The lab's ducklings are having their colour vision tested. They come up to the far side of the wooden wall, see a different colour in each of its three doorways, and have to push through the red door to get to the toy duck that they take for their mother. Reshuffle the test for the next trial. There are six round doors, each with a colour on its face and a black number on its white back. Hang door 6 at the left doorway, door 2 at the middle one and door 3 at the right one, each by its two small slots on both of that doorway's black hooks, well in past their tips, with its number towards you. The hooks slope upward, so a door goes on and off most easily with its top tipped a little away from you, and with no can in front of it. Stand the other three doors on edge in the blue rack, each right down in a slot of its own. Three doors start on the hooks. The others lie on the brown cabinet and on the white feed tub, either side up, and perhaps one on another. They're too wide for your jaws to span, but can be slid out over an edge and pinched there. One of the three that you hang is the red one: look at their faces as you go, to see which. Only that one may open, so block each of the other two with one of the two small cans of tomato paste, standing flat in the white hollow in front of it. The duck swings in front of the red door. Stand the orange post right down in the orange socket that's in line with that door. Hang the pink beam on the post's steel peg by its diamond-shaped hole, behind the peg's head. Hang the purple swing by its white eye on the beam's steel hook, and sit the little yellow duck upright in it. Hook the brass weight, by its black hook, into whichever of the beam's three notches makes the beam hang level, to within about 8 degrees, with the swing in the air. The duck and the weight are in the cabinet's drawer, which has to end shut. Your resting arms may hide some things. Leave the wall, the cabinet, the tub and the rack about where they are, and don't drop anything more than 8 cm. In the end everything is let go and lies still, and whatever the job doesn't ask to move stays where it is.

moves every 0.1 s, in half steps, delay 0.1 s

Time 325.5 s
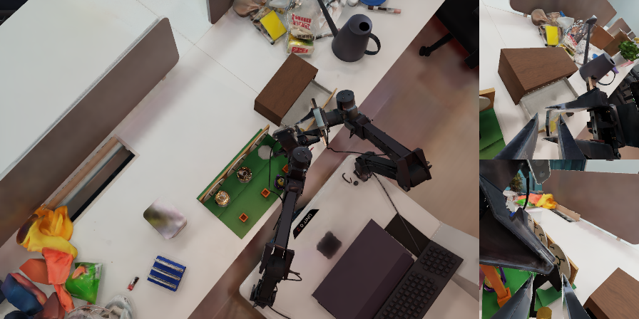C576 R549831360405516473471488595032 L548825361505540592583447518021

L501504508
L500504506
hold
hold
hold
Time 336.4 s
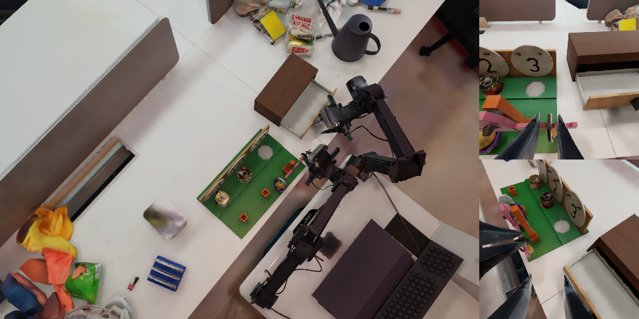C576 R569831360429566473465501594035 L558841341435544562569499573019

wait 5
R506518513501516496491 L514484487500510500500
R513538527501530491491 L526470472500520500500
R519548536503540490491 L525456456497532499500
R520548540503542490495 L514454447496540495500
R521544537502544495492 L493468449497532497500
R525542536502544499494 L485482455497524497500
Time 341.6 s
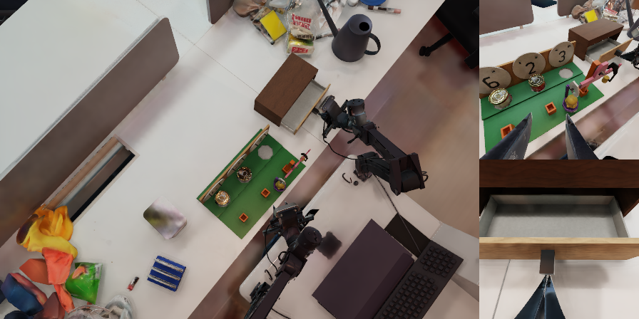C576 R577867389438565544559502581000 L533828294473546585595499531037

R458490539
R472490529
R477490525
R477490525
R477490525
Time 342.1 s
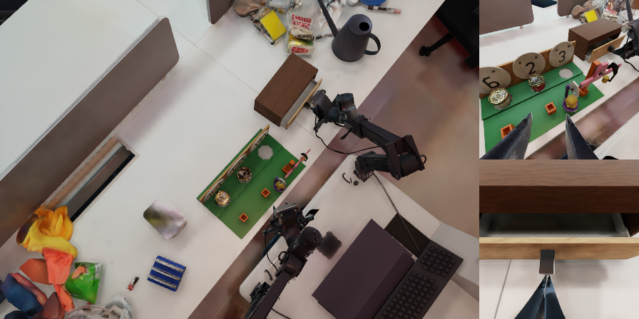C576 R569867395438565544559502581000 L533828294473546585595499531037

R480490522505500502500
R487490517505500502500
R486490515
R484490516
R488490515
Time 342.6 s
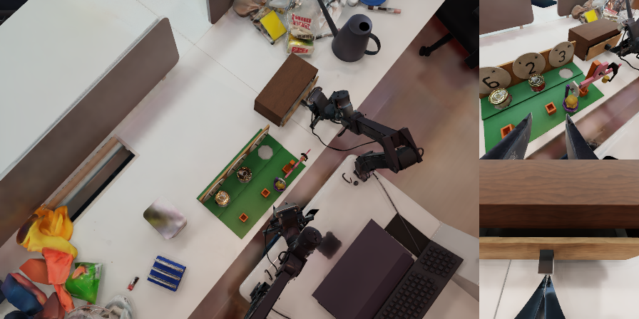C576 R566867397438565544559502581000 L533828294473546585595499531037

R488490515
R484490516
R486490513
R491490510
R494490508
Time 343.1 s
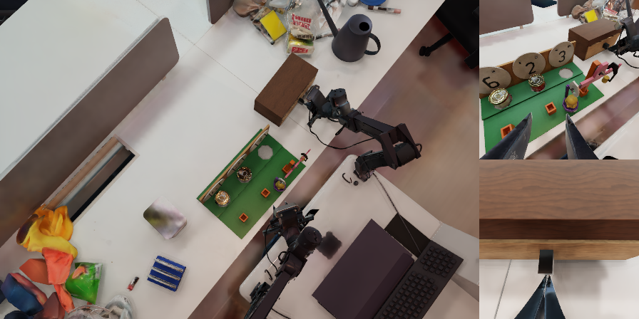C576 R564867399438565544559502581000 L533828294473546585595499531037

R494490508
R494490508
R496492506
R498492505
R498492505
R498494505
R515486489
R533478474503498503500
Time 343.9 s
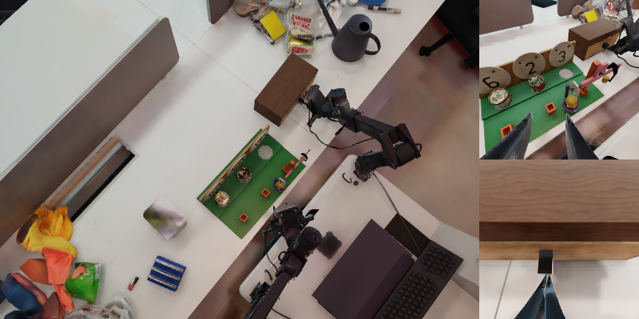C576 R564865399437563546559501581000 L533828294473546585595499531037

R533462455502484506515
R523460437498470505515
R510448431498462507524
R507446432497462510515
R507446434497462510532
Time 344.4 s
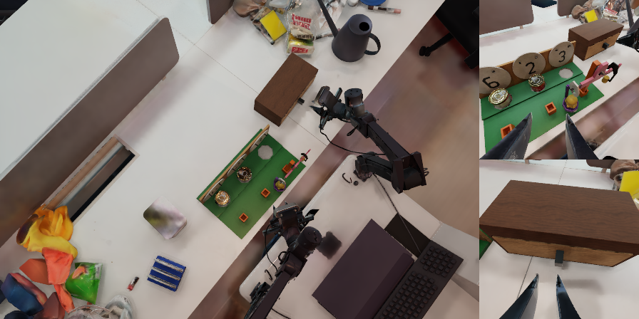C576 R568848391424553537543498590026 L533828294473546585595499531037

R507446432497460510526
R507444432497460510514
R506442430498460511500
R503470448494474508500
R502498468491488503500
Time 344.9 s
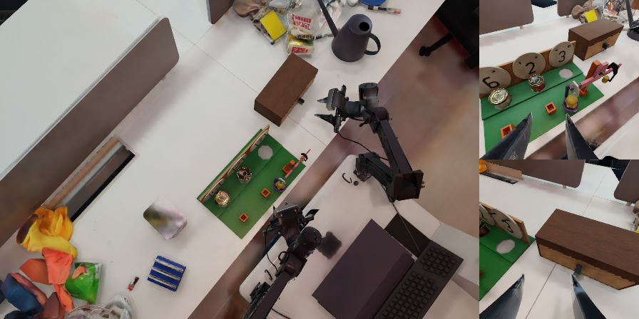C576 R569832380412545518518496598052 L533828294473546585595499531037

R501512483491496499500
R502510487492498501500
R502510487492498501500
R500510487492498501500
R501508489494498500500
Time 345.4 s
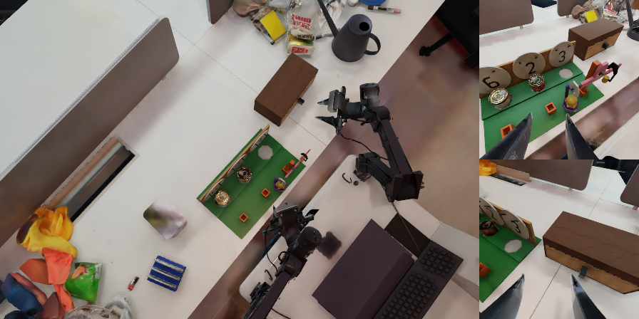C576 R569833379412545516517498599052 L533828294473546585595499531037

R500506494
R501504496
hold
hold
hold
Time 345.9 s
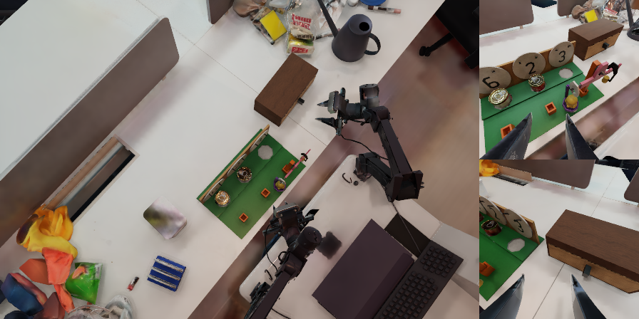C576 R569834378412546514516500599052 L533828294473546585595499531037

hold
hold
hold
hold
hold
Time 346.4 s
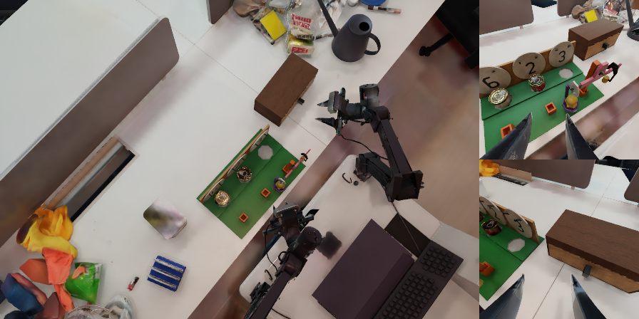C576 R569834378412546514516500599052 L533828294473546585595499531037

hold
hold
hold
hold
hold
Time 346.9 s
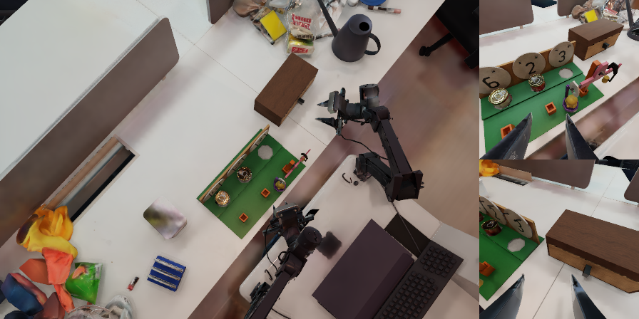C576 R569834378412546514516500599052 L533828294473546585595499531037

done
